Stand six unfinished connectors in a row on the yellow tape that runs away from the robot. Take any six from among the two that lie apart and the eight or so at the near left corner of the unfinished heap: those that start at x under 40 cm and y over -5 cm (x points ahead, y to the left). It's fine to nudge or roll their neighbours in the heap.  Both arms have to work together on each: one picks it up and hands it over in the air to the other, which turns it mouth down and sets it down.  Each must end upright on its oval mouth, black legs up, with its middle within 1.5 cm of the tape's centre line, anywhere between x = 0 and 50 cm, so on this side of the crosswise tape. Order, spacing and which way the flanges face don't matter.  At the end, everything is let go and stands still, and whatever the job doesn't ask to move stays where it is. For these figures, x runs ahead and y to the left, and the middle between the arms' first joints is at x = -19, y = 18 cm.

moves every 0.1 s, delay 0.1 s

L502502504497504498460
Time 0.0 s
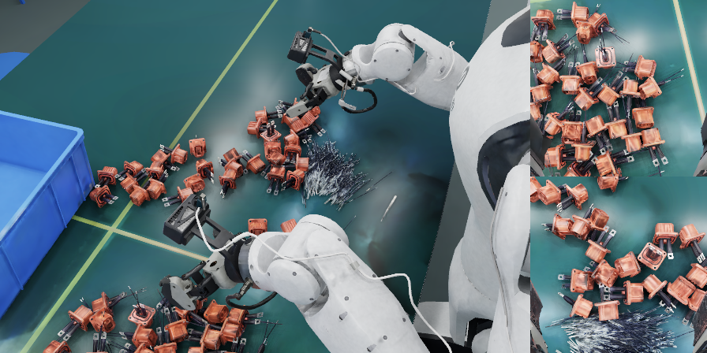C547 R512706503421558517522502597120e633699474 L470699389428558539549501587120e567684310

L504505508495508497460
L508510518492511496460
L512515525490514494464
L513516530491514495476
L512515530492511496488
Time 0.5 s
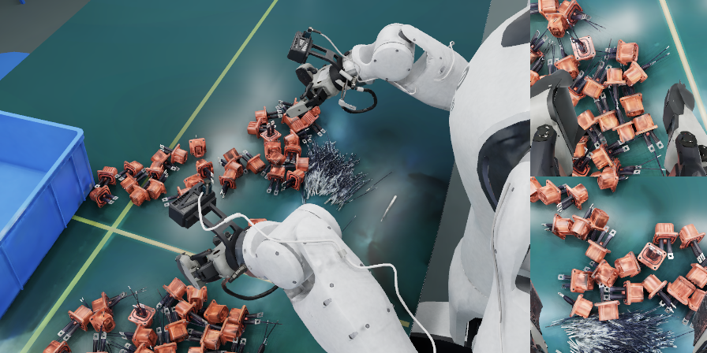C547 R512706503421558517522502597120e633699474 L474704398441568543564507577061e559683311

L512514527493510496500
L512514527494510496500
L513516528493510496500
L512514526493510496500
L512513527493510496500
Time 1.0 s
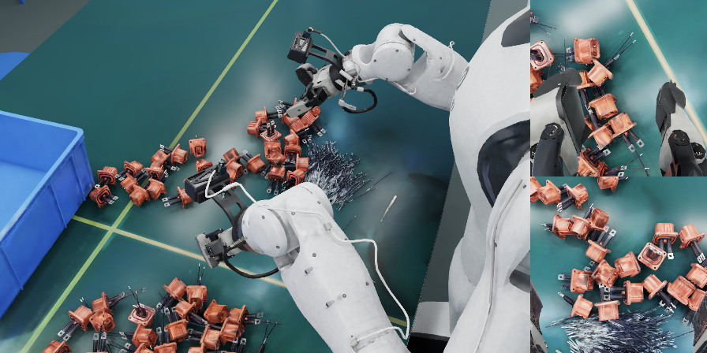C547 R512706503421558517522502597120e633699474 L481713411454577543577511563054e551684319

L512515528493511496500e477496519
L512514527494510496500e478494516
L511514525493509497500
L513515528492511496500
L512514526493510496500
